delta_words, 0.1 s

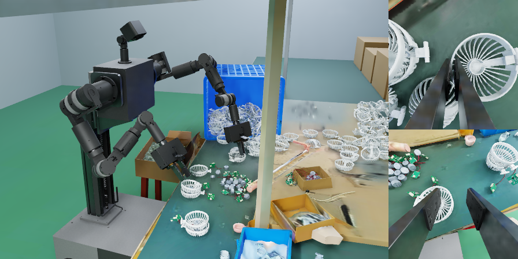R -42 738 1441, 55 76 -35, -53 0 -85, 37. L 262 819 1876, 21 94 -26, -77 0 -63, 4. Camera 856, 0 34 94, 100 0 0

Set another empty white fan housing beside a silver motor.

R right 0 open 1 L right 1 up 15 tipaway 0 close 4
